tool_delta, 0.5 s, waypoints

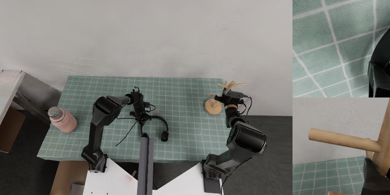R 458 783 493, 18 26 95, 98 0 -19, 20. L -22 992 379, 13 94 -32, 91 -24 -34, 10. Camera 1024, 0 87 50, 100 0 0

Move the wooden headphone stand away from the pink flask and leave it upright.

R494501501499498500480 L500500500500500500490
